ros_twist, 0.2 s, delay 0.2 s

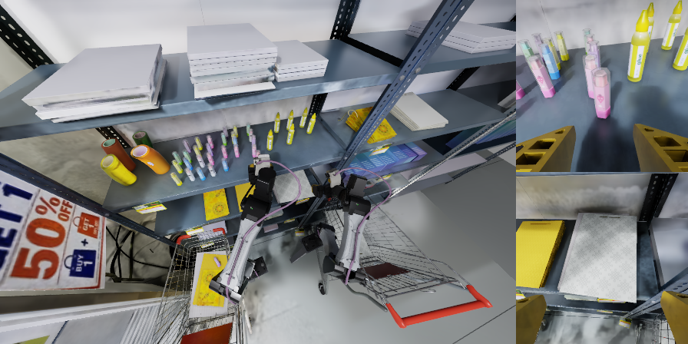R 193 -268 307, 84 1 -54, 0 -100 -2, 94. L 311 30 452, 93 -29 -23, -30 -96 -1, 48. Camera -81 194 970, 56 -22 -80, -37 -93 0

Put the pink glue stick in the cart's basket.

right_twist: {linear: {x: 0.000, y: 0.000, z: 0.000}, angular: {x: 0.00, y: 0.00, z: 0.00}}
right_gripper: {position: 0.094}
left_twist: {linear: {x: 0.136, y: -0.036, z: -0.040}, angular: {x: 0.01, y: 0.00, z: 0.05}}
left_gripper: {position: 0.048}
